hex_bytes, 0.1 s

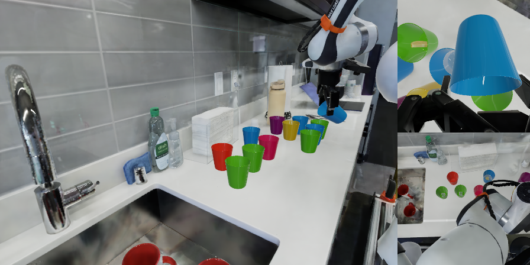R 487 204 835, 17 96 22, -12 24 -96, 78. Camera 375, -1 31 95, 100 4 0

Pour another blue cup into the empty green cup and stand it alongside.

7C280D8338528F87BB935
